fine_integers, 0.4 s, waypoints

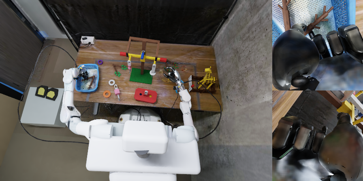R 547 -179 206, 22 97 10, -97 22 1, 41, tips -30 -135 240, -28 -186 242, -7 -144 142, 13 -145 137, 32 -150 128. L 518 530 54, -30 -17 -94, 82 46 -34, 9, tips -29 159 227, -31 179 230, -12 152 144, 5 158 133, 24 163 123. Camera -47 28 1254, 36 2 -93, 6 -100 0
54747,-17873,20552,-9753,12339,10829,4136,-3050,-13519,24047,-2818,-18629,24151,-736,-14394,14180,1267,-14537,13700,3201,-15008,12833,51831,52952,5392,-14798,-25369,4526,946,-2869,15934,22727,-3149,17907,22963,-1223,15237,14405,537,15827,13291,2391,16259,12320

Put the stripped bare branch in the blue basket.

54740,-17867,20552,-9758,12346,10823,4420,-3047,-13539,24044,-2805,-18585,24143,-736,-14394,14180,1267,-14537,13700,3201,-15008,12833,51781,52988,5235,-14801,-25359,4514,0,-2870,15929,22730,-3130,17845,22938,-1223,15238,14403,538,15826,13292,2390,16262,12317
